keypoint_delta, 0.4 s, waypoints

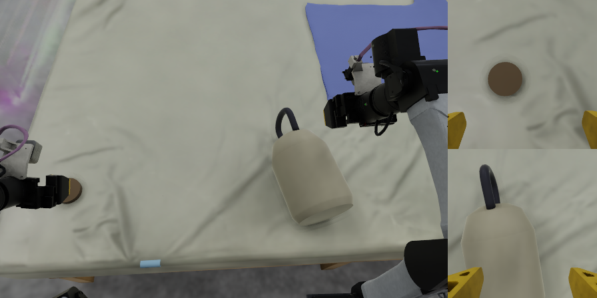R 284 552 381, -7 93 37, 99 3 12, 67. L -390 638 253, 7 85 52, 100 -4 -7, 90. Camera 822, 2 88 47, 100 -2 0

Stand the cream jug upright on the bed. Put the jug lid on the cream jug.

R437569610496500475461508492 L434633486544444520567438582
